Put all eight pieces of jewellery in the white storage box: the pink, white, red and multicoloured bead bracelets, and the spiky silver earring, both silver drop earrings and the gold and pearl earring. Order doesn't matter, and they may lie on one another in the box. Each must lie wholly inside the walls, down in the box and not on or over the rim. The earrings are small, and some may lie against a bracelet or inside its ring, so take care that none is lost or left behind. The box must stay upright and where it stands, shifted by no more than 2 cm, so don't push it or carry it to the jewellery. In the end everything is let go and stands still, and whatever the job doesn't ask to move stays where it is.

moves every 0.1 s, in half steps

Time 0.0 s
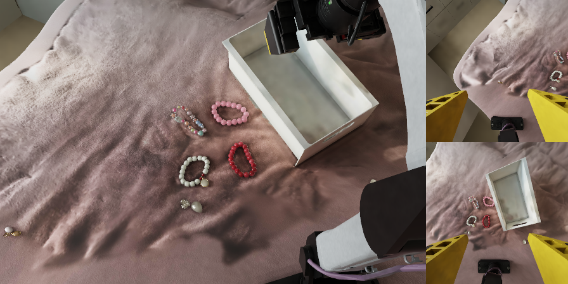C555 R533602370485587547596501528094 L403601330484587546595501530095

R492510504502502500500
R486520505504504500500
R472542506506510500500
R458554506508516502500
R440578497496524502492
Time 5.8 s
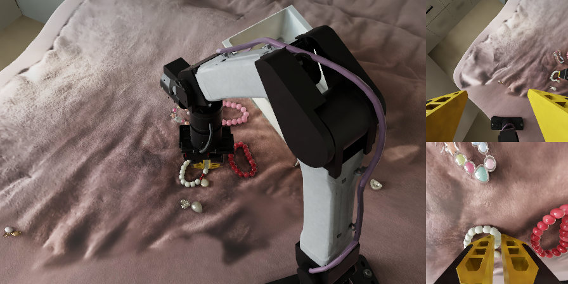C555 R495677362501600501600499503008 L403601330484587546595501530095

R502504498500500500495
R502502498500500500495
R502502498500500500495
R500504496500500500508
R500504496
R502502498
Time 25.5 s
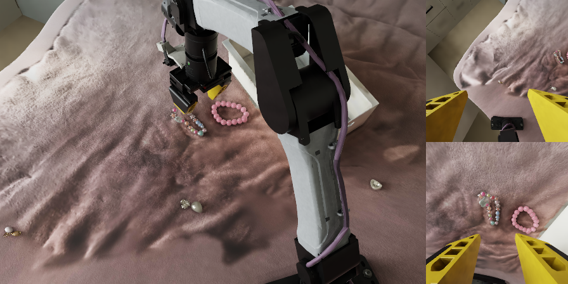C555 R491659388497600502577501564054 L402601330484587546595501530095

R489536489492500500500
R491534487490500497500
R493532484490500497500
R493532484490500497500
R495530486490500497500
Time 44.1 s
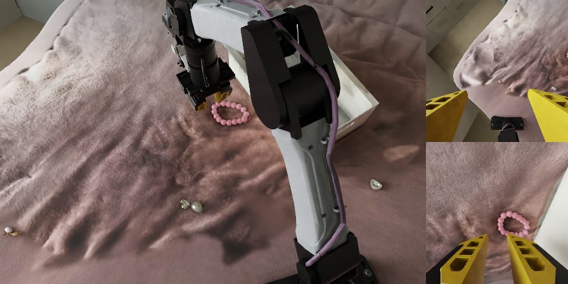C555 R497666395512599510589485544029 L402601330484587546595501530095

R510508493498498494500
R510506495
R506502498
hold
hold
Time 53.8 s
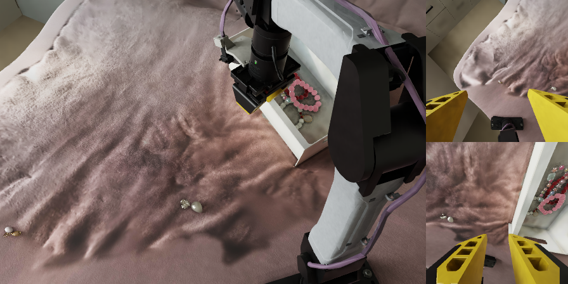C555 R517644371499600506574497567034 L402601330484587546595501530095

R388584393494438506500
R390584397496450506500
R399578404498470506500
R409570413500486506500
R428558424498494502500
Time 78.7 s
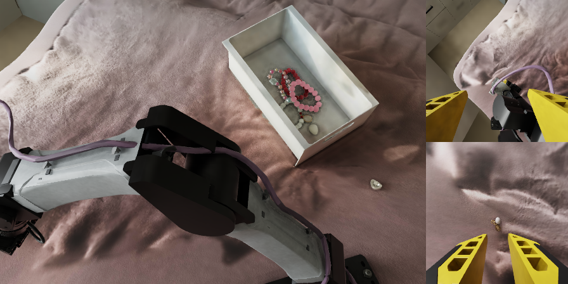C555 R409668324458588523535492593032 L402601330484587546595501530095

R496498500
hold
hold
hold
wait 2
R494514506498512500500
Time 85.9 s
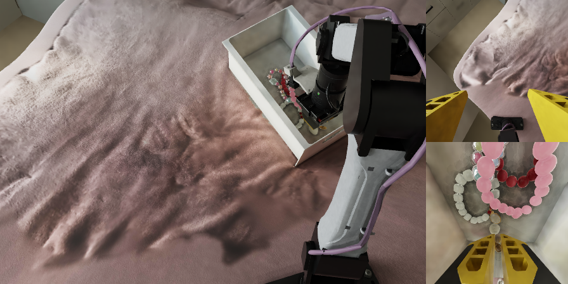C555 R555672386505599512584489552007 L402601330484587546595501530095

R494502498498498508500
R494502498498498508500
R494502496498498508500
R494502498
hold
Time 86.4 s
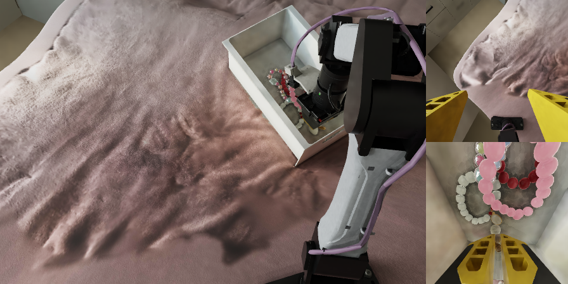C555 R554672387502599512584492553007 L402601330484587546595501530095

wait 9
R502498502
hold
hold
hold
hold
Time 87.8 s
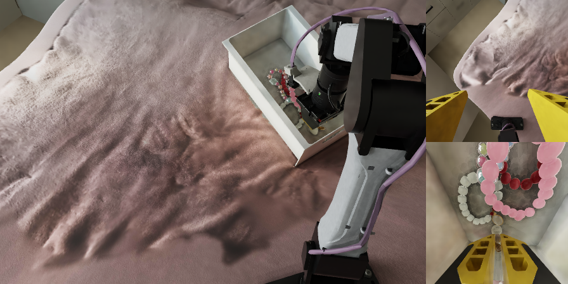C555 R554672387501599512584493553007 L402601330484587546595501530095

R502498500500500498527
R502498500500500498527
R502498500500500498516
hold
hold
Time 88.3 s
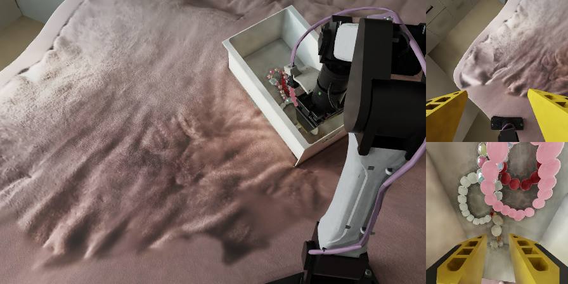C555 R554672387501599512584493553033 L402601330484587546595501530095

hold
R500488492498500500500
R499474486
R496448470494500502500
R497424456492500502500
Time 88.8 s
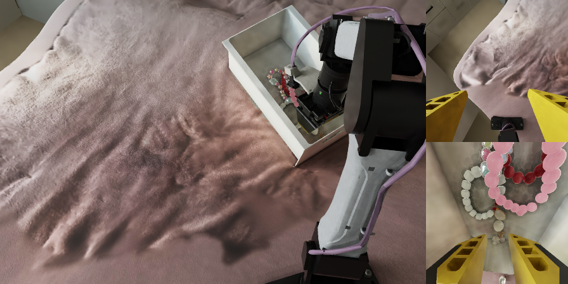C555 R554670384501600509584494554033 L402601330484587546595501530095

R499390448496502504500
R503372440498504506500
R514378429502506508500
R521392421503506510500
R537434416509506511500
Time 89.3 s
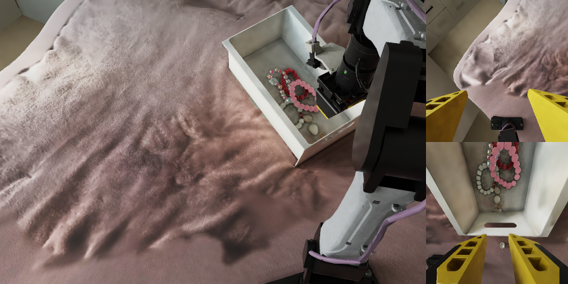C555 R559647375501599513587493549033 L402601330484587546595501530095

R549464421513506511500
R563510415513508511500
R567544412511506511500
R563564419510502509500
R560566435512498503500
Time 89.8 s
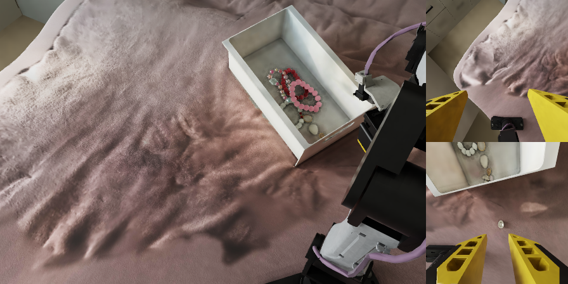C555 R574651354498599514593497537033 L402601330484587546595501530095

R541560452508498502500
R526560459506500504500
R511550481506496502500
R502544496506496502500
R498528508508494502500
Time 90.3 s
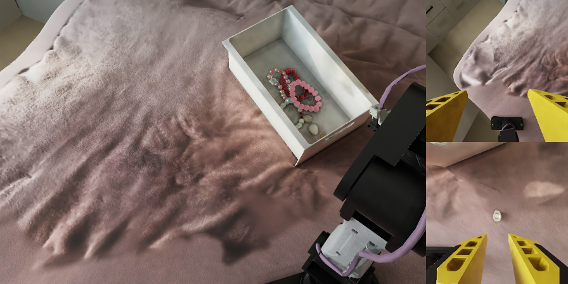C555 R580661347498599514594497535033 L402601330484587546595501530095

R497518510508496502500
R494510508506496502500
R490508505506498504500
R490508503504498504500
R488510501504498504500
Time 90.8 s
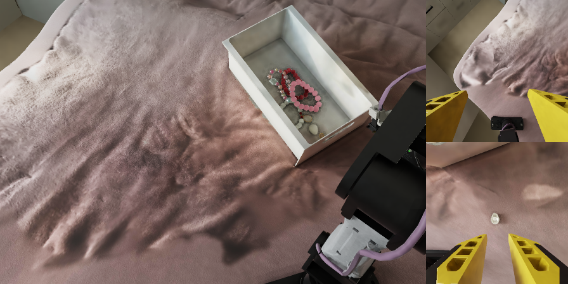C555 R580663348498599516593496536033 L402601330484587546595501530095

R490506501
R494504502
R498498504
hold
hold
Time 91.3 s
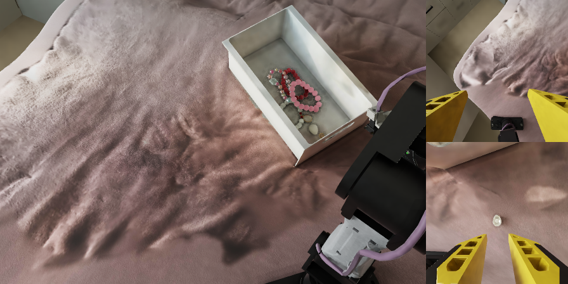C555 R580663348497598517593497536033 L402601330484587546595501530095

hold
R502518506502502498500
R503536514504502494500
R505552520504504494500
R508556529506504492500
R505548520502504496500
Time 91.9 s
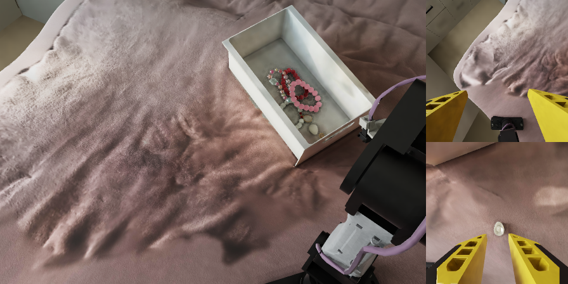C555 R579671349497598518593496537033 L402601330484587546595501530095

R499540510498502498500
R502524508
R500516504
R502510502498502498495
R502508500498502500495
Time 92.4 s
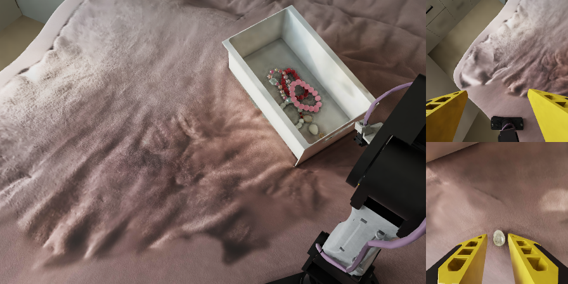C555 R578674350498598519593495537031 L402601330484587546595501530095

R500508500496502500495
R500506500496502500495
R500504500496502500495
R502502498498502498495
R504500498498502498495
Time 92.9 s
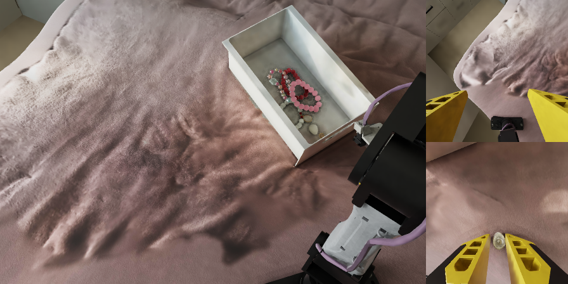C555 R578675350498598518593495536022 L402601330484587546595501530095

R504500498498502498495
R502500498498500500495
R502500500500500500495
R500500500500500500495
R500500500500500500495
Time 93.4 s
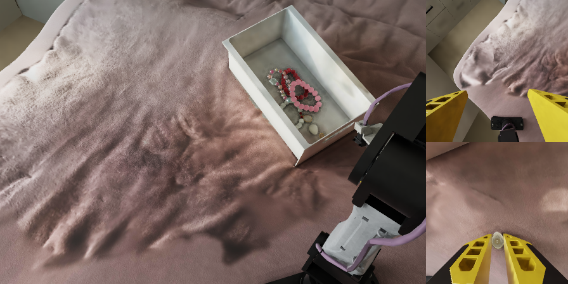C555 R579675350498598518593495536017 L402601330484587546595501530095

R500500500500500500495
R500500500500500500508
hold
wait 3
R496486496498500502500
R492472494496502504500
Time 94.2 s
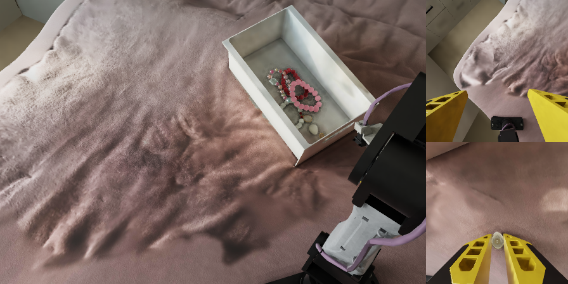C555 R578675350498598517593496536017 L402601330484587546595501530095

R483442489492506506500
R475416489490508505500
R459388508490506501500
R449374521488504499500
R429378550490496495500
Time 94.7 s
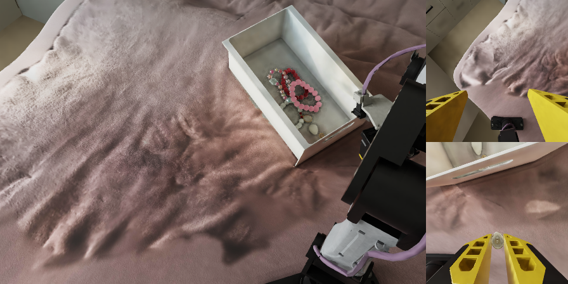C555 R575660354499599515593496536017 L402601330484587546595501530095

R420388568490492493500
R419428587496490494500
R428464600500492494500
R444522595500492494500
R454554596504492494500
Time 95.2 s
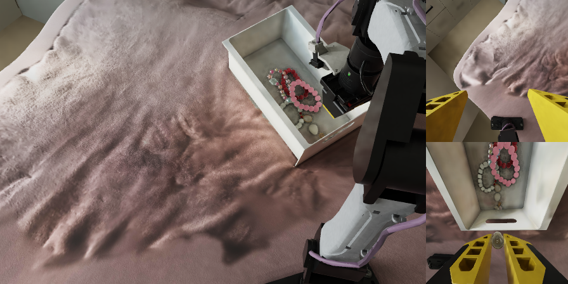C555 R557648375501599514587492549017 L402601330484587546595501530095

R471584582506492494500
R484598577508494494500
R493598548504496498500
R497592524498498500500
R499568516
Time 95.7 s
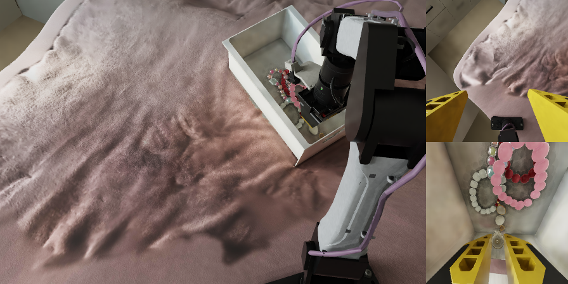C555 R553668384501600510584494553017 L402601330484587546595501530095

R501548518
R501526518
R499512514
R500506506
R498504502
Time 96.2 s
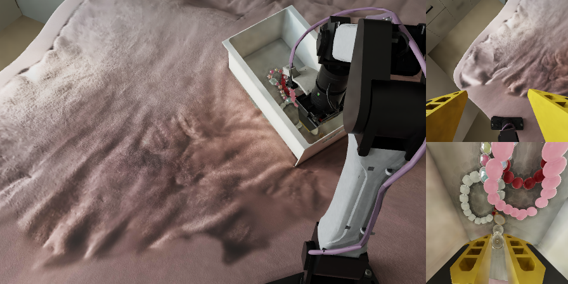C555 R553672386502599511584493553017 L402601330484587546595501530095

R498504498
R498504498
R498504498
hold
hold
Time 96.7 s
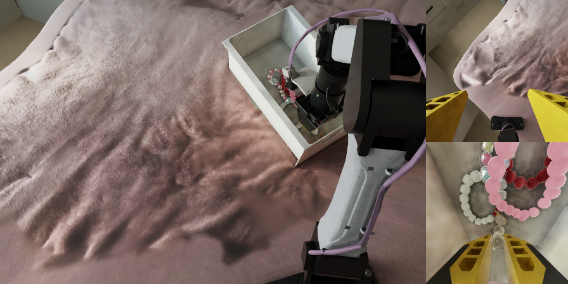C555 R553673386501599512584492553017 L402601330484587546595501530095

hold
hold
R502500500500500500515
R502500500500500500515
R500500500500500500510
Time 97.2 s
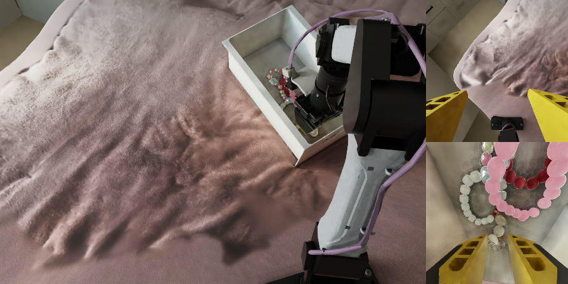C555 R553673386502599512584492553031 L402601330484587546595501530095

hold
hold
hold
R500488492498500500500
R499474486496500502500
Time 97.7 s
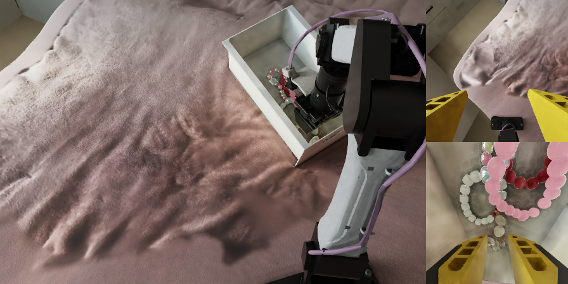C555 R553673386501599511584493553032 L402601330484587546595501530095

R489448481498498508500
R481422479501496514500
R473382490520496527539
R468356502536496540539
R465356512540500542536
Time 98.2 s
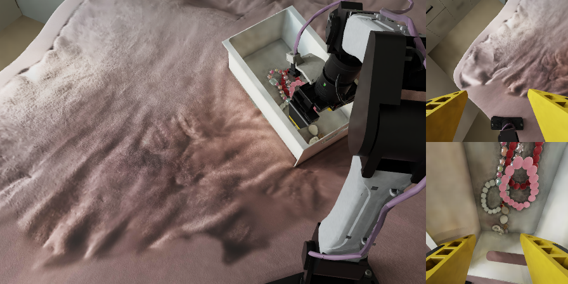C555 R550661383494598516584497554070 L402601330484587546595501530095

R465366520538502542516
R464394534528498528508
R466414542521496515500
R472430540514498509500
R470446532508498506500
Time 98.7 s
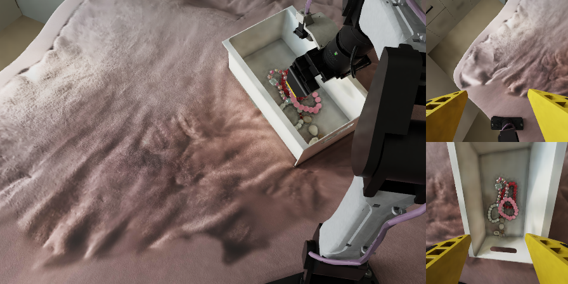C555 R546641390482592534585497553085 L402601330484587546595501530095

R479470517502498508500
R486486505500500508500
R490490499500500506500
R490488501502500506500
R490486503502498506500
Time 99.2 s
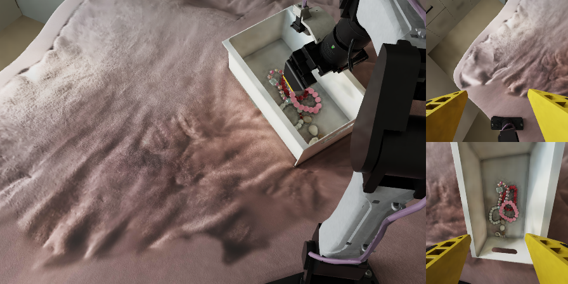C555 R545640391481592533585498553085 L402601330484587546595501530095

R492486504502498506500
R492486506504498504500
R494490506
R496496502
R498496502
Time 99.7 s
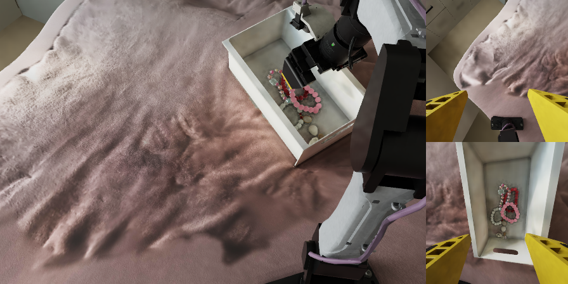C555 R544638391479592534585500553085 L402601330484587546595501530095

hold
hold
hold
hold
hold
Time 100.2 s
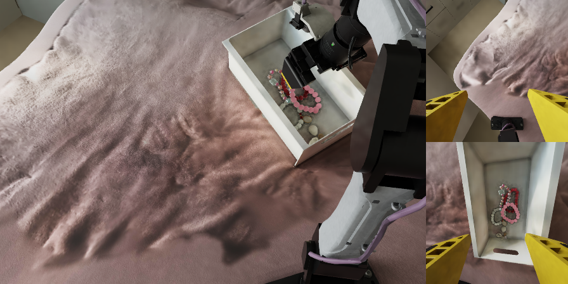C555 R544638391479592534585500553085 L402601330484587546595501530095

hold
hold
hold
hold
hold
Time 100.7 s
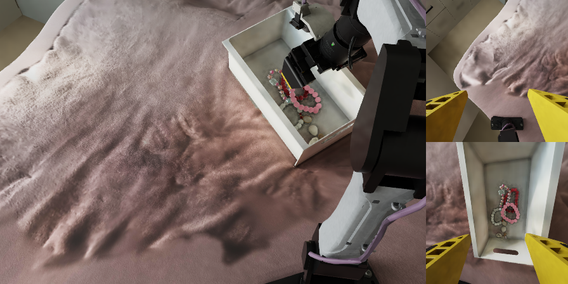C555 R544638391479592534585500553085 L402601330484587546595501530095

hold
hold
hold
hold
hold
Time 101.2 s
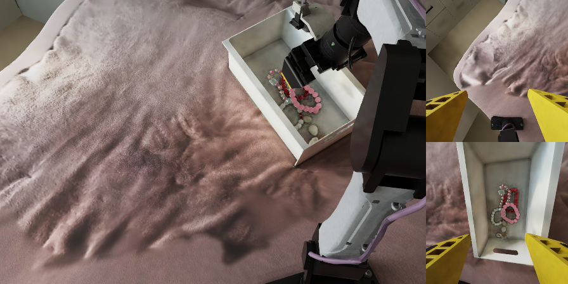C555 R544638391479592534585500553085 L402601330484587546595501530095

done
